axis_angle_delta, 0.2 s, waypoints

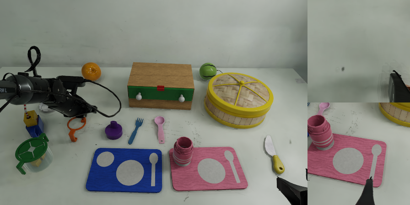R 184 -251 169, 80 21 -57, 25 -97 -1, 60. L 492 253 35, 51 -6 -86, -13 -99 0, 14. Camera 12 19 520, 74 -1 -67, -1 -100 1

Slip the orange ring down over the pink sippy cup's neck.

right position: 0.0 0.0 0.0; gripper: 6.0
left gripper: 0.4
